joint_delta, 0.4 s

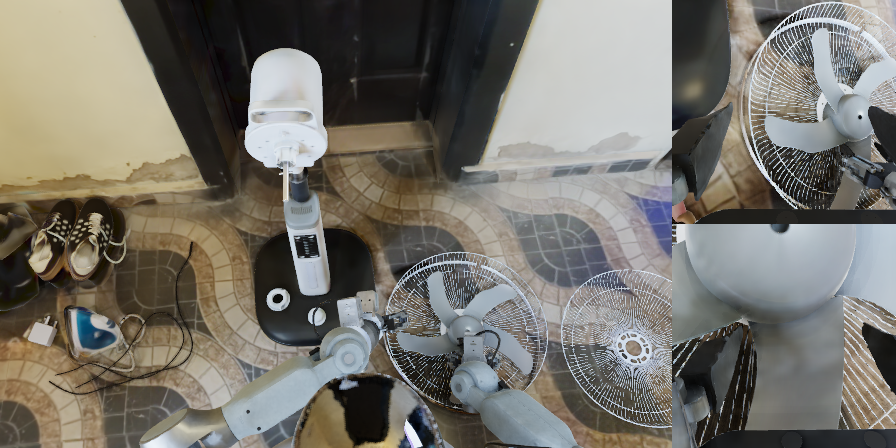R joints -61 50 -14 84 66 -23 45, 350 -340 39, 39 -24 -89, -13 -97 20, 78. L joints 36 -70 33 -101 -90 19 -58, 419 -101 244, 46 -38 -81, -9 -92 38, 87. Camera 45 19 1564, 43 -1 -91, -7 -100 -2

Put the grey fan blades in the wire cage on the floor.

R509508492474489507485450 L500500500500500500500501
